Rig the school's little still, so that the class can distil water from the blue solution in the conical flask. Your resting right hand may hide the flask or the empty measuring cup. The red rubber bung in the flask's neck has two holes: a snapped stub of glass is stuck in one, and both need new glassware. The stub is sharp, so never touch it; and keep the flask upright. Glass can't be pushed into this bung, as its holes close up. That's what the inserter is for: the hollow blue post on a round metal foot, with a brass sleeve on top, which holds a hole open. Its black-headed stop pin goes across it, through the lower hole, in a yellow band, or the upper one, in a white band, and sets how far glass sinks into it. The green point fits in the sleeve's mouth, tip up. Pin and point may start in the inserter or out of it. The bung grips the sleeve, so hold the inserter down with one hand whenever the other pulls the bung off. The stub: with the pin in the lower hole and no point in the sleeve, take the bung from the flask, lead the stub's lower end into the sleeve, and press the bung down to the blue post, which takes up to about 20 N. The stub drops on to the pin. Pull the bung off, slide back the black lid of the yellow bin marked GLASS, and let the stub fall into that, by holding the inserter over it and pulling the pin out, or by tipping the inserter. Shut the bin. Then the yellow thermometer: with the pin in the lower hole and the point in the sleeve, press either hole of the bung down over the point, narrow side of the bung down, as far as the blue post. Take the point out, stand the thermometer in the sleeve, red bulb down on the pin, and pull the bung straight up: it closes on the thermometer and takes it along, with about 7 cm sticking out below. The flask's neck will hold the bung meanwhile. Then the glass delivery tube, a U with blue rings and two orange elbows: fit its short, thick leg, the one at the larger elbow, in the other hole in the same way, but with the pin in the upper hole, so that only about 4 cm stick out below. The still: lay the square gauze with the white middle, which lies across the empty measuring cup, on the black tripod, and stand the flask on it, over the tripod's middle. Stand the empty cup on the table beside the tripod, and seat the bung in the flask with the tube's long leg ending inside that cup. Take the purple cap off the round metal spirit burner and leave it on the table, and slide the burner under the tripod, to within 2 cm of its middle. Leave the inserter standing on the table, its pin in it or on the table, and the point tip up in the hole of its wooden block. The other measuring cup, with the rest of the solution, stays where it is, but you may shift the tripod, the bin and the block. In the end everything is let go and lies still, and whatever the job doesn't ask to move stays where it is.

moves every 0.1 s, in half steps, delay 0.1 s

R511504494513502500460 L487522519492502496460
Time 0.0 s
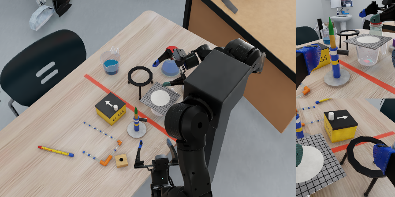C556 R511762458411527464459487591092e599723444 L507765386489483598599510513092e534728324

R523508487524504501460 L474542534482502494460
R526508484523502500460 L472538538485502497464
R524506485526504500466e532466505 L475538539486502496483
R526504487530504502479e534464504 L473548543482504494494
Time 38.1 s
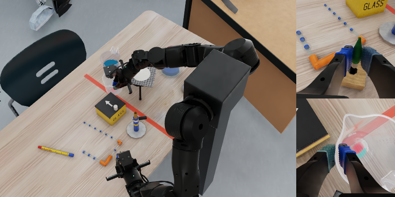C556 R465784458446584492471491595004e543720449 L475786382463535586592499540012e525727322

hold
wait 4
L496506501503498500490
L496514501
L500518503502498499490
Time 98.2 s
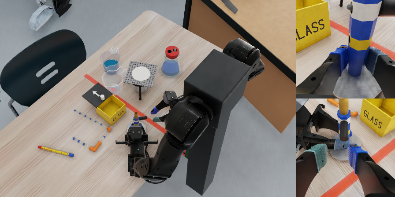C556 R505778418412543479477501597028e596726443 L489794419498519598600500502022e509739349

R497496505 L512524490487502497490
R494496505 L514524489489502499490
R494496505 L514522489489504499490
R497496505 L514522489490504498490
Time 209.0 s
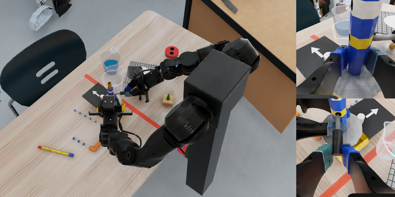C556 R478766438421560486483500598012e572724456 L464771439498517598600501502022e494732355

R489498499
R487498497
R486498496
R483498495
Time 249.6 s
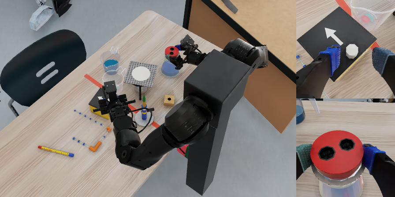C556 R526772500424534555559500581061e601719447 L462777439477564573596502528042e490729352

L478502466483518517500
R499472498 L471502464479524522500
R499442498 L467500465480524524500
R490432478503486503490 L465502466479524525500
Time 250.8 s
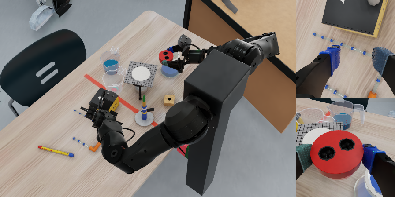C556 R517757478409534523524501597061e607707451 L452781422481580557590538476042e483719347

R479474445503470500490 L474502475485518517500
R479474452501474502490 L474502477487514516500
R480474457501476502490 L474500477487514516500
R476474448504472502490 L475500476485520517500
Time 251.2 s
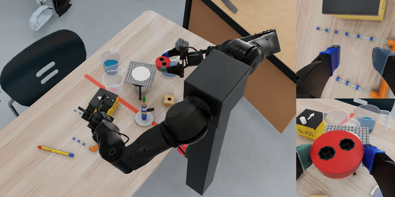C556 R513755467406535505506502600061e607706452 L449781419480583552582543462042e482716347

R478474454503476503490 L477500478487516516500
R478474454503476503490 L474500477487514516500e500500497
R476474445501472502490 L474502475485518517500e500500497
R478474454501476504490 L476500480489514514500
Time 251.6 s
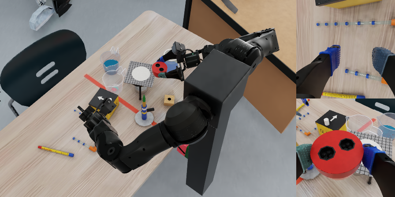C556 R509751455407535486486501599061e606706453 L445782414478586546570547447042e481715346

R477474452501476504490 L480502478487516516500
R475474443501472502490 L475502476485518517500
R477474452501476504490 L477500478489514514500
R477474452501476504490 L474500477487514516500
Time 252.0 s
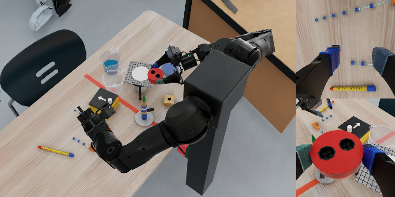C556 R505748444411534470468501595061e603709454 L443783410475587542559548435042e480714346

R475476443501472502490 L474500475484520518500
R477472449501476504490 L477500478487516516500e503504497
R478474451501476504490 L474500477487516516500e506506495
R475476443501470502490 L474502475485518517500
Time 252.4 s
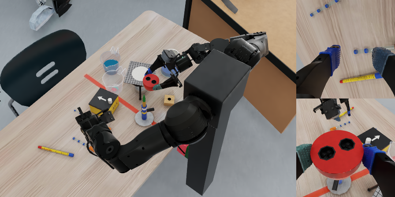C556 R501745434418535454451500587061e598713455 L439783406470588537544547423042e480713346

R478476454498478504490 L482504478487514513500
R486504480498494504490 L481502477487516516500
R495536494501504502490 L471500474484522521500
R496526498 L468502467482524522500
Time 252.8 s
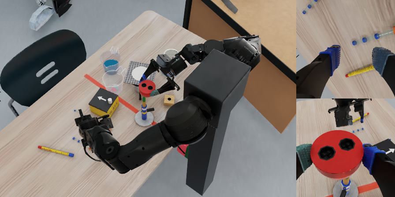C556 R498745427422534447443498582061e594716455 L436785401466589532528541413042e480713345

R498508501e496492508 L466500468480526524500e507506492
R497494505e496486514 L468500467480526524500e508510491
R499496508 L474504467482522519500
R499496508 L477508465481524521500
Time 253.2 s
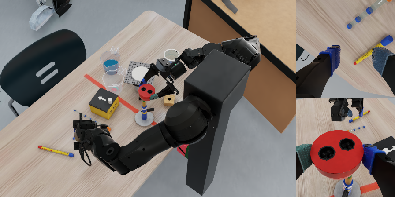C556 R498748426423534446443500582061e593716455 L431786396458587527504532405042e480713345

R498494510 L473506463479526522500
R498494510 L471502467481524521500
R498494510 L473500473484520518500e509510492
R499494508 L479498481489516514500e509514492
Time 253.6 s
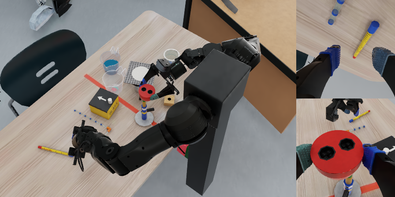C556 R498748426423534446443500582061e593716456 L426787389450584523483517403042e480713344

R499494508e499486511 L490508488495508507500
R498496507e497486513 L497516493495506504500
R499496506 L494514492497506505500
R499496506 L498516501498506504500
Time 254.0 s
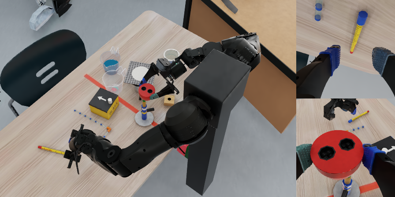C556 R498747426422534447443500582061e593715457 L424788387448582523479514403042e481714344

R499496506 L496516498495506504500
R498496504 L497514500497506503500
R498496504 L500508503
R498496504 L500504503
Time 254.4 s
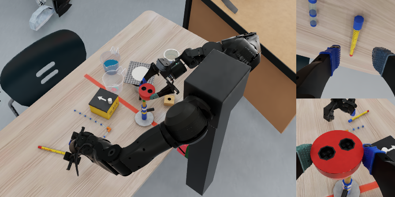C556 R498747426422534447443500582061e593715457 L424791386448582522477511403042e481715345

R498496504 L499502506
R498496504 L498500504
R498496504 L501500504
L499500506
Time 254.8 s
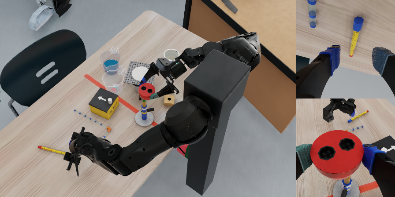C556 R498747427422533447444500583061e593714457 L424791386448582522476511403042e481716345

hold
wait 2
R503508503 L497516505500502503486
R505516506499502498490 L494528505500502503486
R507520505 L500528503500500500492
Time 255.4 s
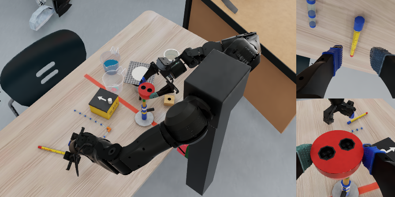C556 R498747428421532448444499583061e593714457 L423793386447581523476511404029e482717347

R506518501 L501524504
R503516497 L500522503
R503514497 L500520503
R502510493 L503514503
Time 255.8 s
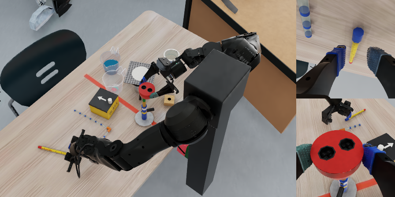C556 R498749429421534449445499584061e593715457 L423797386447581523476511404028e482719351

R504508492 L503514503
R504506492 L501514502
R502506493 L501516502
R502506493 L501514502
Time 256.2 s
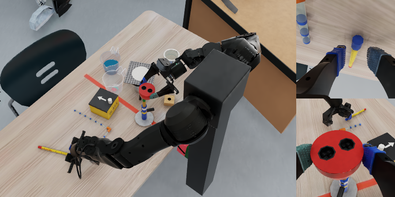C556 R498750429421533448445499584061e593715457 L423800387447581523476511404028e483721353

R502506493e497494505 L503510503
R502504493e497494505 L501504502
R502504499
hold
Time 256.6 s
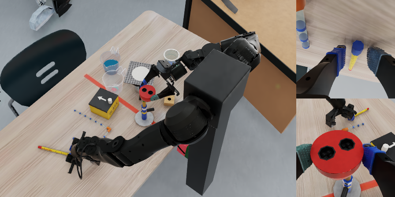C556 R499750427422533447444501583061e593714457 L423801387447582523476511404028e483722355

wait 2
R501506502501502502490
R504510502
R503512500
R504514499500502497490
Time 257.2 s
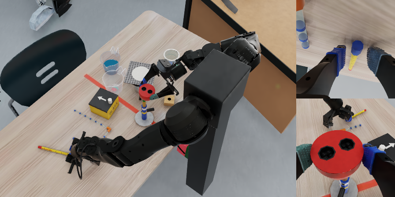C556 R498751428421533449445498584061e593714457 L423801387447581523476511404028e483722355

R505516496
R505520493
R502520493
R502520493
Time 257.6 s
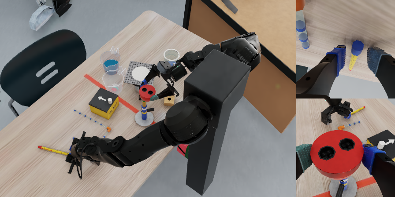C556 R498753429420533450446498584061e593715457 L423801387447581523476511404028e483722355

R503518495
R508524494
R509528495501500494490
R509530495501500492490
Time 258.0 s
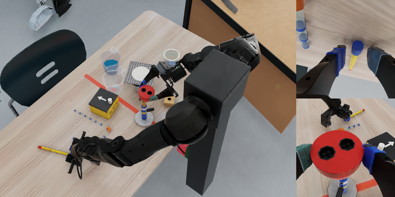C556 R498753428419530449446498584061e592716457 L423801387447581523476511404028e483722355

R512536496502500490490
R515542496504500489490
R516542497503500487490
R519548498503498485490
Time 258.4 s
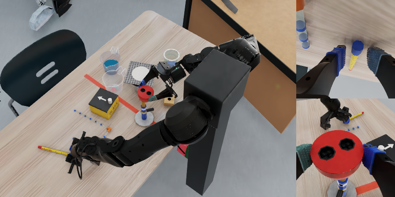C556 R497753428418528449447497585061e591717456 L423801387447581523476511404028e483722355

R519554498505498483490
R520556496505498483490
R524560498506498482490
R526566500509498480490
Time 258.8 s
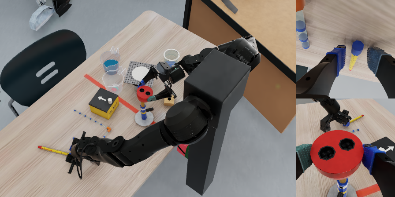C556 R496753428418524449447498585061e591718456 L423801387447581523476511404028e483722355

R500500500500500500490
R500500500
R503506500
R504510499
R507506499504498492490 L500500500500500500472
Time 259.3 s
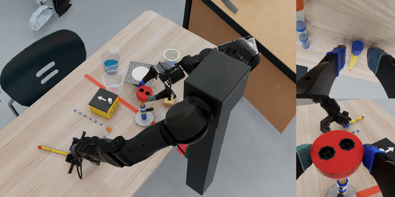C556 R496753428418524449447498585061e591717456 L423801387447581523476511404028e483722355

R512502498507498487490 L501500502500500500472
R516500500507498484490 L500500500500500500486
R513496500507498484490 L500500500500500500488
R510486500505496491490 L515496490500506500488
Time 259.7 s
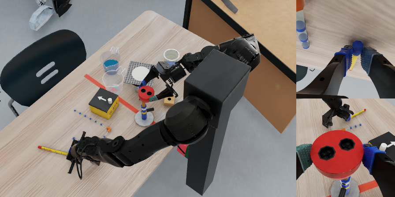C556 R498753428421534449446501584061e592715457 L423801387447581523476511404012e484721353

R509472498503494497490 L528490480500512500488
R506460501501494502490 L537494460497516500490
R502454499501494502490 L532496448496514501490
R500468497 L524500460496508501490
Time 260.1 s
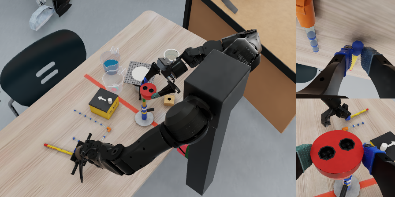C556 R499746428423535447443501582061e593712459 L430800384450581529465512407012e484719346

R500490497 L520498471497508500490
R502508499 L520498476500508500490
R502512499 L518498475498508501490
R502512496 L514500476497506500490
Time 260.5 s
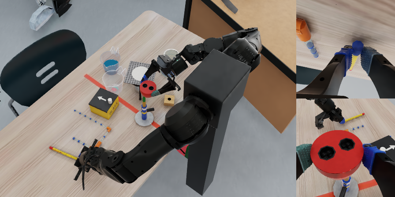C556 R499745429423535447443499582061e593711459 L434800380451581531460511409012e485717340

R501508494 L509498485
R502512493e495496504 L507500487498504501490
R502516493499502498490e495498504 L507502487
R502516496 L510504484500504500490
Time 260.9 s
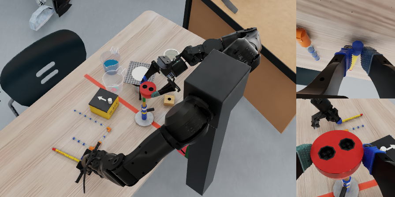C556 R499747427423535447443500582061e593711459 L436801378452582533457511410012e485717338

R502512499 L509502485500506500490
R503512497 L506500488
R502506496 L502500490
R501504494 L501500492
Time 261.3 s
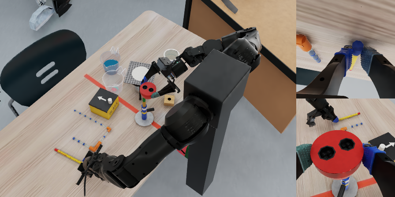C556 R499748428422535448444499583061e593711459 L437801377453581535455511412012e486716337

R501504494 L499500493
R502504493 L499500493
R502504493 L499500493
R501504494 L499500493
R502504493 L499500493
R502504493 L501500494
R502504493 L501500494
R502504493 L499500493
R502504493 L501500494
R501504494 L499500496
R501504494 L499500496
R502502496 L499500496
R502502496
R502504496 L499500496
R503504497 L499500496
R503504497
R502502496
hold
R502504499
R502504499
R503504497
R502502496
R502502496
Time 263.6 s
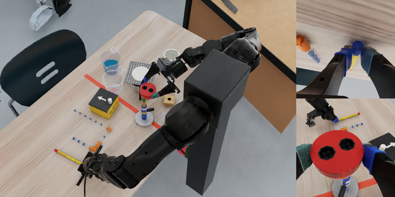C556 R499748428422535447444499583061e593712459 L437801376453581534455511412012e486716337

R499510496498502501490 L500500500500500500518
R498518494497504503490 L500500500500500500518
R499522493 L500500500500500500514
R501520494497502500490
R500512497 L498474501
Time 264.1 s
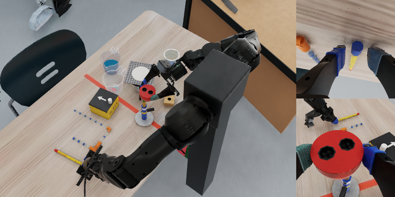C556 R499751428421533449445499584061e592713458 L437801376453581534455511412029e486715336

R502506496 L498450501499498498500
R502502496 L488446504497492490500
R502502496 L476454509496486483500
L467458519496484480500e489496514
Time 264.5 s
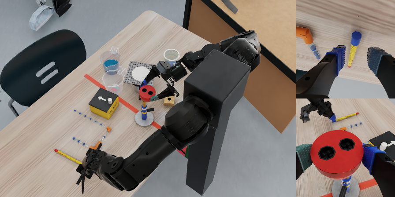C556 R499752427421533449446499584061e592714458 L438795375460587528459510409029e484711334

L468464524495484478500
R500502497 L476476522498488488500
L483482527498492488500
L485484520497490484500
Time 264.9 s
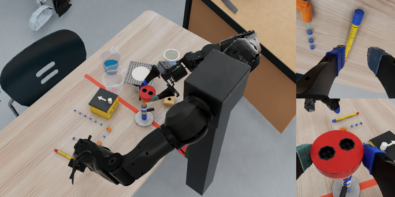C556 R499752427421533449446500584061e592714458 L435790376470593520469510406029e482711337

L479480522498490488500
L485484520500494490500
L490496519499496493500
L493506516501496494500
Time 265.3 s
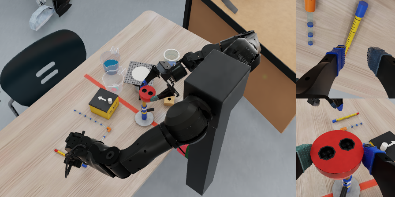C556 R499752427421533449446500584061e592714458 L431788378476596516476510404029e480711342

L497512515501498494500
L497512515501498494500
L499506514
L499500514
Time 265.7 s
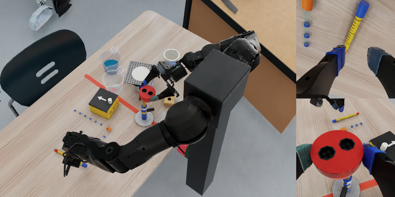C556 R499752427421533449446500584061e592714458 L431790378478596515478510403029e480712346

L499498511
L500498510
L502498512
L500498510
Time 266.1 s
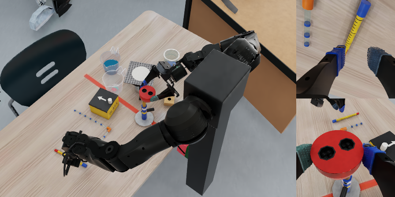C556 R499752427421533449446500584061e592714458 L431790379478596515478510403029e479713346

L500498510
L502498512
L502498512
L500498510
L500498510
L500498510
L502498512
L502498512
L501500507
L501500507
L501500507
L501498507
L501498507
L499498506
L501500504
L501500504
L499500506
L501500504
L501498507
R500504500 L499498506
R500506500502502499490 L501498504
R500510500 L501500504
R500512500 L501500504
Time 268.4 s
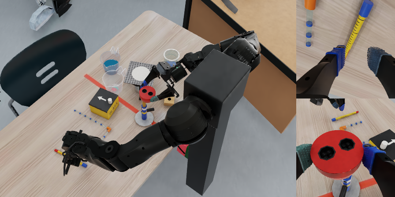C556 R499753427421534450446499584061e592714458 L431790379479596515478511403029e479713347

R500512497
R502514499 L501498504
R504516499
R507520502
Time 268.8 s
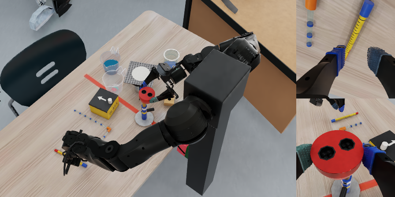C556 R498754427420531449446499584061e592715457 L431790379479596516477511403029e479713347

R508526501502500493490
R508528501504500492490
R511534501504500492490
R513538503502500490490
